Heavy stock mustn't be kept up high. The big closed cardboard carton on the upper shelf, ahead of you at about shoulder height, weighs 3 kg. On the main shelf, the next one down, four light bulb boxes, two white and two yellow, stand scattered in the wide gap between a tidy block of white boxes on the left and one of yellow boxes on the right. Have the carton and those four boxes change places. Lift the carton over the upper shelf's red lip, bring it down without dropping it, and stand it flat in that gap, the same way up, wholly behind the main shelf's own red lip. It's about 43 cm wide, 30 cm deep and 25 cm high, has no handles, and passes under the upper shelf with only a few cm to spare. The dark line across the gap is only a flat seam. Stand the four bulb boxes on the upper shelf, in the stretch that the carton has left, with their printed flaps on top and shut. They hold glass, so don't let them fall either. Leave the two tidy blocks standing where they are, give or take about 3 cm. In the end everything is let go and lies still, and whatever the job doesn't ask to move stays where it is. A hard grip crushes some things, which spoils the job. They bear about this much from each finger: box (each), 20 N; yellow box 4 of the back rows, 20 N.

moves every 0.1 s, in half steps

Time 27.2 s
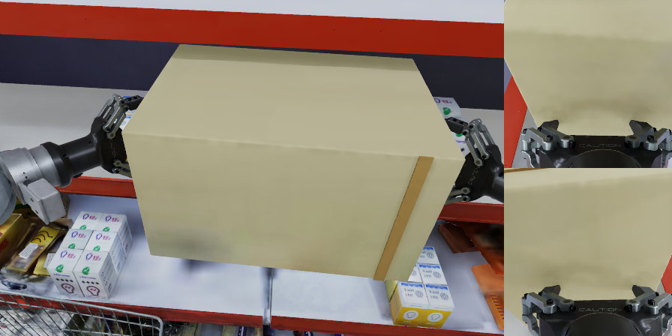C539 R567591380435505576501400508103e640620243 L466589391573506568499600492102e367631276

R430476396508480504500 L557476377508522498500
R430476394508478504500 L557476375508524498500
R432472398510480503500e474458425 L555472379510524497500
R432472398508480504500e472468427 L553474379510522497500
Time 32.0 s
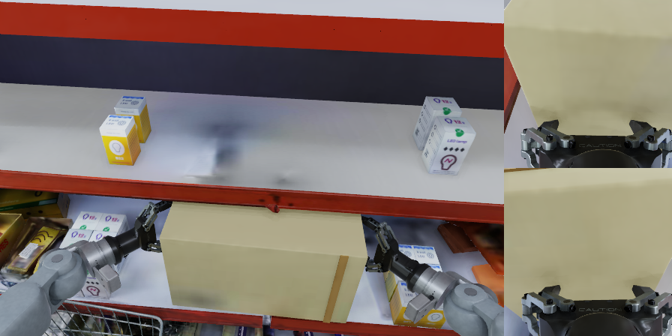C539 R562676410438506578501400508103e636637272 L461675420576507565499600491102e377657287

R389450516509474512500 L612446498507526486500
R387462524509474514500 L617458507507526486500
R388464532509474514500 L621460513509526485500
R386452508509474514500 L620450489509526485500
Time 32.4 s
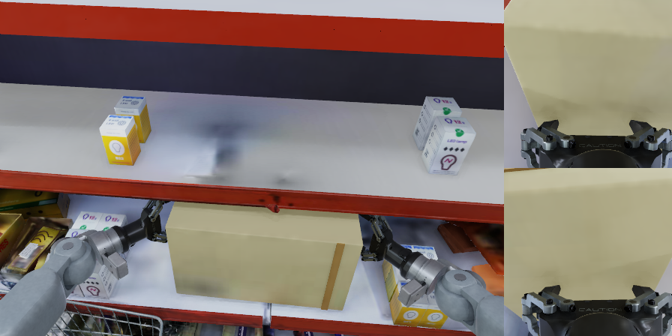C539 R563680420438506578501400509103e633642280 L462679431575507565499600490102e384661295

R395458488509476512500e482526529 L608454470507524486500
R398464476507478512500e487524519 L600460460507524488500
R404472475505480512500 L596468461507522488500
R409472477505480510500 L594468463507522488500
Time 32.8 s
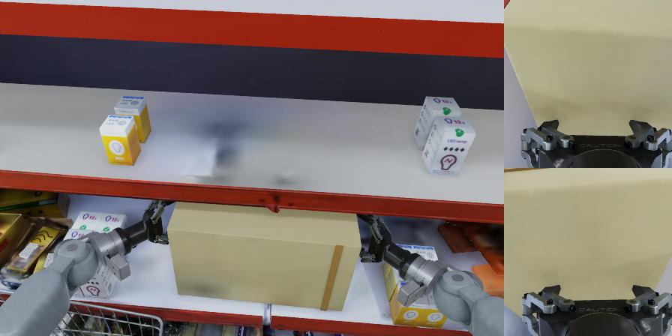C539 R564684421438507578500400509103e632644281 L462683432576508565499599490102e385662296

R411466481507480510500 L592462465507520488500e513496519
R411464481507482512500 L588456467507520490500e509490520
R411464479507482512500 L582456467505518490500
R409468479507480512500 L576460470505518490500
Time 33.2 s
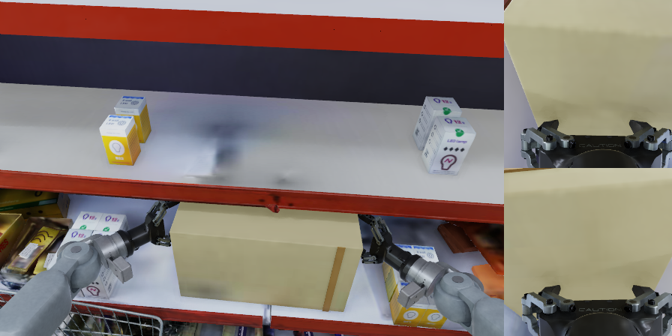C539 R565685421438507578500400509103e632644281 L463684431576507565499600490102e386661297

R413472481505482510500 L574464470506518492500
R417474481505482510500 L572468470506516492500
R417474481505482510500 L575466472506516492500
R417474481503484510500 L577466472503516490500
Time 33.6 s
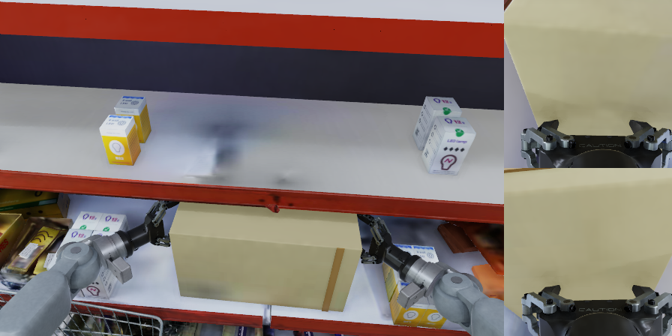C539 R564685421437506578500400508103e632645282 L463685431576507565499600491102e386661297

R417472481502484508500 L576466470504516492500e509494516
R417472481502484508500 L576466470504516492500e509494516
R417474479502482508500 L576466470504518492500
R417474479502482508500 L576466470504518492500
